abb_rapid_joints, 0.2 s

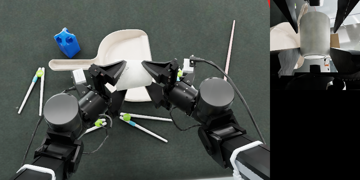R joints 15 120 61 47 -30 94, 501 -24 154, 68 70 -19, 27 0 96, 62. L joints -16 120 59 49 27 -95, 496 24 159, 71 -68 -19, -26 -1 -97, 84. Camera 264 18 707, 33 -3 -94, -8 -100 0
T_ROB_R: MoveAbsJ [15.2,119.6,61.0,47.4,-29.9,93.9], vmax, fine, tool0;
T_ROB_R: g_MoveTo 62.4;
T_ROB_L: MoveAbsJ [-16.0,119.9,58.6,49.1,26.9,-94.6], vmax, fine, tool0;
T_ROB_L: g_MoveTo 84.1;

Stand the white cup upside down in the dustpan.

T_ROB_R: g_MoveTo 39.9;
T_ROB_L: g_MoveTo 85.2;
